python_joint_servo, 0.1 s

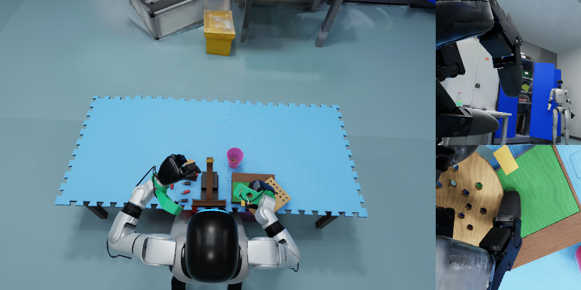R joints -1 -37 26 -20 -33 53 23, 251 -139 55, -22 42 -88, 97 1 -23, 49, tips 3 57 128, 0 115 121, -42 46 51. L joints -15 52 -16 -10 26 -36 25, 271 59 265, 34 -77 -54, -6 55 -83, 27, tips -5 -71 128, -6 -105 123, -46 -48 60. Camera -132 -2 1105, 52 -1 -85, 1 -100 2
right.servo_j([-0.025, -0.643, 0.461, -0.352, -0.583, 0.921, 0.408])
right.gripper.move(0.049)
right.move_thumb(0.003, 0.057, 0.128)
right.move_index(0.000, 0.115, 0.121)
right.move_middle(-0.042, 0.046, 0.051)
left.servo_j([-0.258, 0.909, -0.281, -0.171, 0.447, -0.624, 0.440])
left.gripper.move(0.027)
left.move_thumb(-0.005, -0.071, 0.128)
left.move_index(-0.006, -0.105, 0.123)
left.move_middle(-0.046, -0.048, 0.060)

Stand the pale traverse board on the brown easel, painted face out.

right.servo_j([-0.024, -0.643, 0.460, -0.353, -0.584, 0.922, 0.409])
right.gripper.move(0.055)
right.move_thumb(0.004, 0.057, 0.127)
left.gripper.move(0.033)
left.move_thumb(-0.005, -0.072, 0.128)
left.move_index(-0.006, -0.104, 0.123)
